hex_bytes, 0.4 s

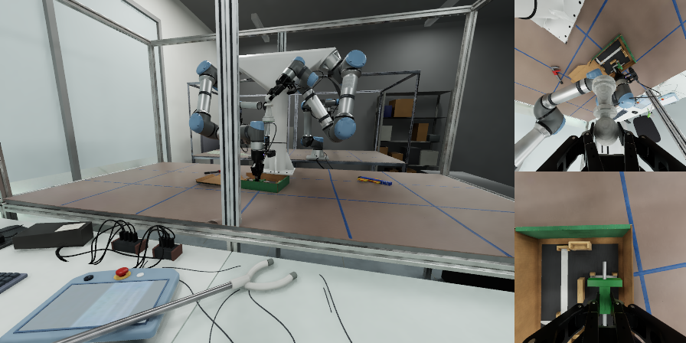R 4 293 1217, 1 100 -1, -42 0 -91, 20. L 70 -167 1379, -61 74 -28, 42 0 -91, 49. Camera 341, 0 20 98, 100 0 0

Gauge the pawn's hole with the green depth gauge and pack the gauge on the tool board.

7FA800833800800800FEC800800800800800800E70
